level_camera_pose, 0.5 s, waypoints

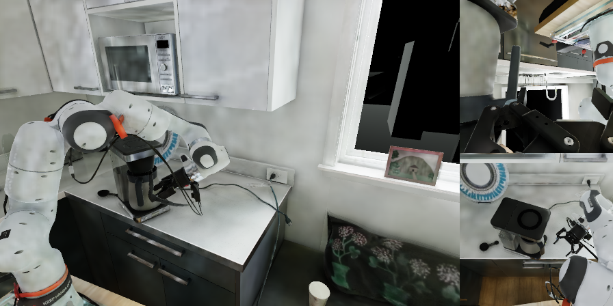R -322 512 842, -89 43 -18, 18 -4 -98, 87. Camera 693, -1 37 93, 100 1 0
R420628461411543482518496402087

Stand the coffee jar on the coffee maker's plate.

R420628460412543482518496402087
